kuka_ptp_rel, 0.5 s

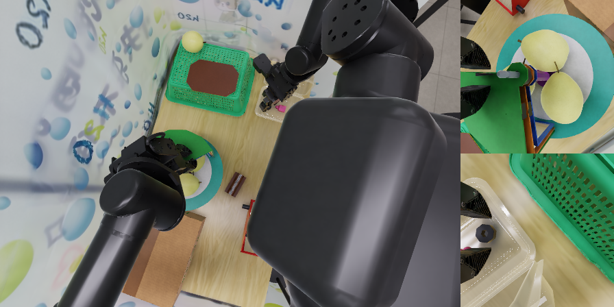R joints -34 -80 113 -120 -130 -25 -33, 90 -360 31, 3 -2 -100, -66 -75 -1, 39. L joints -90 25 -102 -121 -159 -44 59, 293 -42 295, -20 -19 -96, 70 -72 0, 21. Camera 156 19 973, 4 -15 -99, -97 -25 0

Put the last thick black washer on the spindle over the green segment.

R: PTP_REL {A1 1.03, A2 2.33, A3 -0.31, A4 2.47, A5 -2.79, A6 -1.86, A7 1.80}
R: GRIP(0.0)
L: GRIP(22.3)
